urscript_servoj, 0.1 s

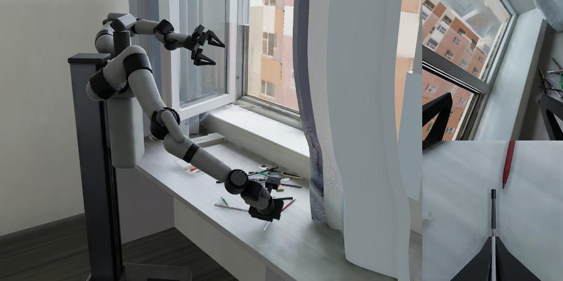R joints -36 33 -32 -42 5 -13 -64, 530 -286 13, 20 59 -78, 95 -32 0, 3. L joints -140 99 -113 -144 70 34 12, 316 175 474, 93 -14 -34, -34 -70 -63, 89. Camera 469 -1758 822, -9 94 -34, 100 9 0
servoj([-0.6368, 0.5796, -0.5588, -0.7318, 0.0864, -0.2304, -1.1211]) # right
rq_move(245) # right
servoj([-2.4427, 1.7296, -1.9682, -2.5209, 1.2147, 0.5873, 0.2008]) # left
rq_move(3) # left

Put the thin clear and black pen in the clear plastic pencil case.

rq_move(255) # right
